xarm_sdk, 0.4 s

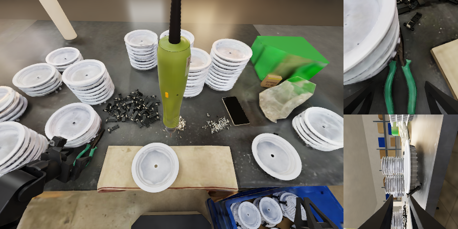R 295 -401 58, 100 -4 -1, -1 0 -100, 23. L 457 355 43, 63 -20 -75, -37 -93 -6, 75. Camera 325 26 534, 53 -3 -85, -2 -100 2
right.set_servo_cartesian([294.8, -401.5, 57.8, -90.6, 0.0, -92.3])
right.set_gripper_position(198)
left.set_servo_cartesian([456.7, 354.7, 43.0, -175.5, -40.9, -24.6])
left.set_gripper_position(638)

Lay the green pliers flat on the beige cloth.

right.set_servo_cartesian([294.9, -401.5, 57.8, -90.5, 0.0, -92.2])
right.set_gripper_position(208)
left.set_servo_cartesian([459.7, 355.0, 22.0, -178.1, -39.3, -22.2])
left.set_gripper_position(650)
